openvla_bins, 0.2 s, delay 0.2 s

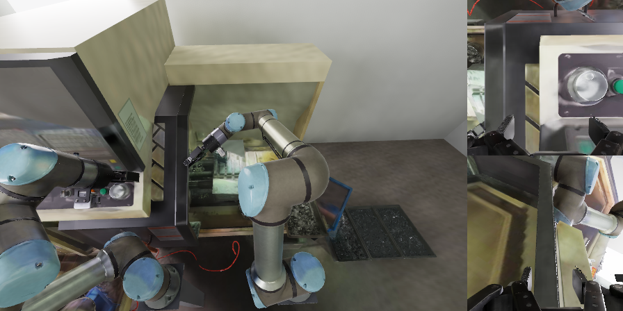R -213 38 817, -74 66 -11, 2 -15 -99, 51. L -377 83 612, 1 22 97, -100 3 0, 88. Camera 1266, -1 -68 -74

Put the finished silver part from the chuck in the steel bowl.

133 124 130 128 128 128 149 128 128 128 128 128 128 255
